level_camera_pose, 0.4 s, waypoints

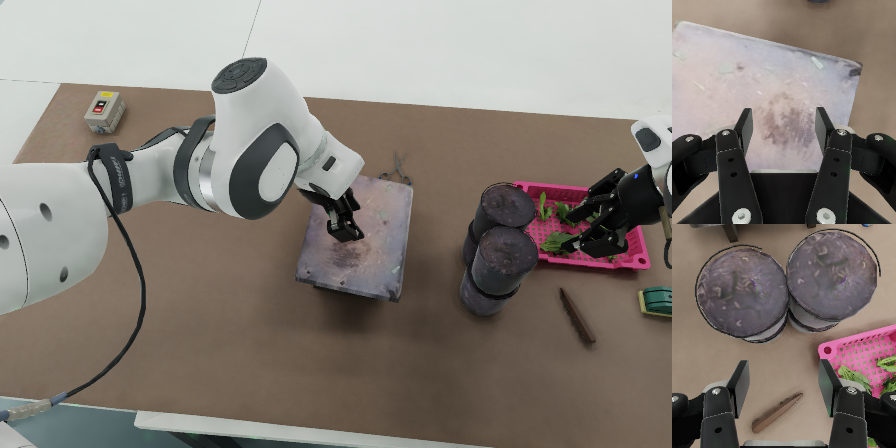R 364 639 401, -37 92 14, 37 1 93, 56. L 27 669 443, 40 92 2, 7 0 -100, 55. Camera 864, -1 84 55, 100 1 0
R591660350463592514537501593056 L507667361540592502507500400055

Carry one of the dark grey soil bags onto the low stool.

R588661346454588512524500597056 L520669358547588495490499401056
